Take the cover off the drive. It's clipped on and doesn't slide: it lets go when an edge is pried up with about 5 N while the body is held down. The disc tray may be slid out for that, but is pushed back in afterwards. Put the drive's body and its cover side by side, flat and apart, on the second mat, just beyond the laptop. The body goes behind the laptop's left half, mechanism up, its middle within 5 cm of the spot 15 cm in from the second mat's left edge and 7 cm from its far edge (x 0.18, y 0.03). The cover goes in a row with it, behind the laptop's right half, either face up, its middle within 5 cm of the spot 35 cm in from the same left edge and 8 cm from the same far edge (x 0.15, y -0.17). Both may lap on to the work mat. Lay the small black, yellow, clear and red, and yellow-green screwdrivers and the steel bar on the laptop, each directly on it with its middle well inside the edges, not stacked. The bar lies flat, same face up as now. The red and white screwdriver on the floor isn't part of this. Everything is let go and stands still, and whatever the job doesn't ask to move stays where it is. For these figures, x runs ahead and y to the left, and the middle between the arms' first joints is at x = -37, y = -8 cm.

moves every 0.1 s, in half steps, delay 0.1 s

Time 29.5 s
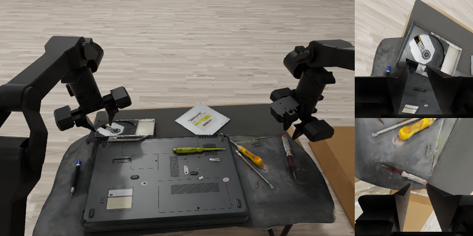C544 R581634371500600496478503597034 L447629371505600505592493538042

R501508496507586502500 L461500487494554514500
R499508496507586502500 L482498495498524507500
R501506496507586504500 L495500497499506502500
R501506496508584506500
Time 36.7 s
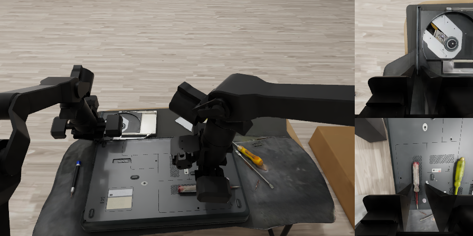C544 R518627332485599499505502600027 L439646376500596527600499506010

R616506588493580511500 L502474499500500500521
R618512588493582512500 L511478503503500495529
R621512589493582512500 L521484506507500494518
R592508570495564510500 L530494508506502492530
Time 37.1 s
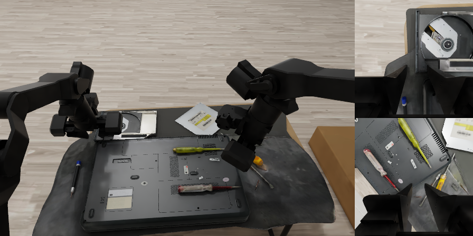C544 R541629349480598504557508582027 L440643376500596527600498506048

R565504549496546507500 L534496509507502489519
R528500523499520504500 L528502508505502490523
R509498508501506502500 L523508508506502492511
L514512504505500496506
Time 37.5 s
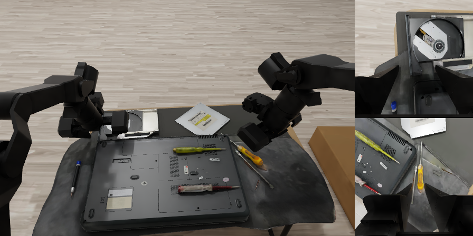C544 R552630357478597508577513563027 L446644377507595531599491505084

L507518502
L508514500500500500489
L512508498498500501489
L516506499498500501484
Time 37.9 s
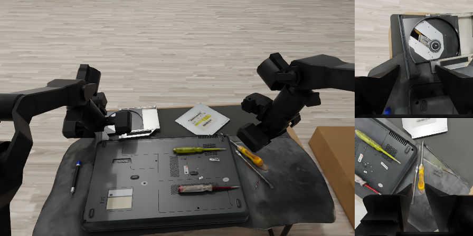C544 R552630357477597508577513563027 L448644378509594534599489504074

L511508497496500501490
L518506497498500501481
L513506496498498501492
L517506495496500501481
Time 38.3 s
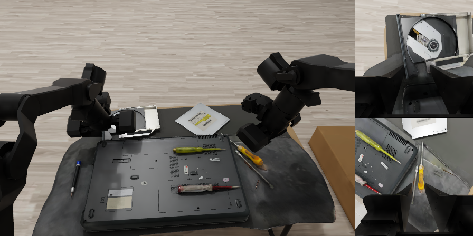C544 R552630357477597508577513563027 L451644379509593534599489504048

L515508495496500501492
L517508495498500501482
L515508495498500501492
L509508495
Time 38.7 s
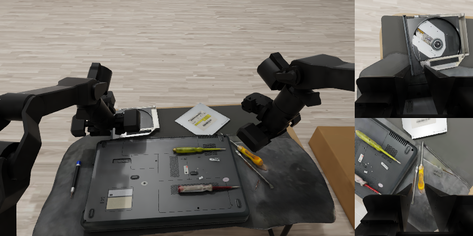C544 R552629357477597508577513563027 L454643379508593535599489505022

L501510496496500501505
L501508496496500501516
L503508495496500501516
L505508494498502499507
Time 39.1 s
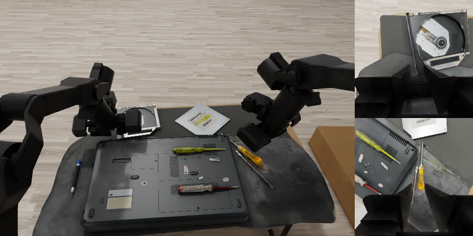C544 R552629357477597508577513563027 L454644379507594534599491505035

L505508494
L503508495
L503508495
L503508495
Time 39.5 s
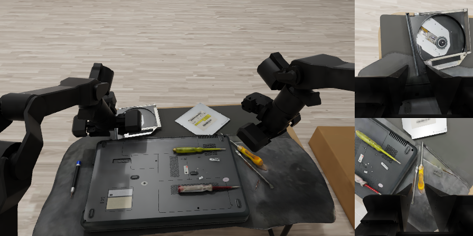C544 R552629357477597508577513563027 L454644379508594534599490505038

L503506495
L505508494
L503506497
L503508495
L503506495
L503508495
L503508495
L503508495
L505506496
L505508496
L503508495
R495526512500504500500 L503502495
R493554525500506500500 L503496495
R493562519 L503490495
R497550509 L503488497
R497540505 L509488502499490498510
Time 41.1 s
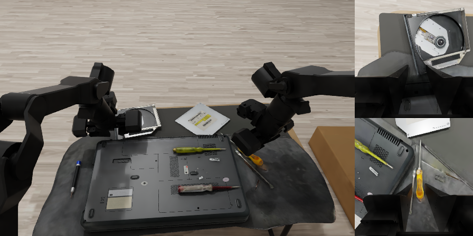C544 R551638361477597508578513561027 L455643378508594532599490505038

R499538502 L511486509501480496510
R500524500500500500473 L517486514500474494515
R500508500500500500473 L515488516502472493509
R500502500500500500485 L509494510501484496505
